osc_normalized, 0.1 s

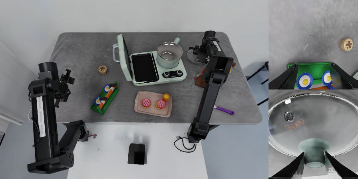R 577 -441 46, 47 -17 -86, 33 94 0, 29. L 182 339 221, 49 10 -87, 84 -32 44, 46. Camera -177 5 860, 49 2 -87, 2 -100 -1

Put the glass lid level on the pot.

[0.003, -0.006, 0.041, -0.001, -0.004, 0.000, 1.00, 0.000, 0.000, 0.000, 0.000, 0.000, 0.000, -0.04]
